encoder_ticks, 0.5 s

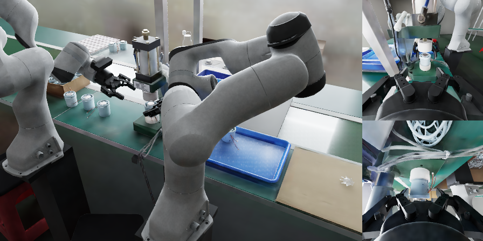R joints 125 -64 -100 -154 55 187 -5, 331 27 93, -2 84 -54, -100 -3 -2, 80. L joints 94 45 -77 -159 -43 143 99, 350 156 127, 4 -94 -35, -100 -3 -3, 80. Camera -515 -587 744, 72 40 -57, 48 -88 -1
3474,1314,907,292,2669,4180,1987,80,3112,2554,1172,242,1557,3677,3178,80

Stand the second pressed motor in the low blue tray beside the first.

3478,1278,900,304,2678,4210,1980,80,3118,2519,1155,233,1558,3659,3156,80
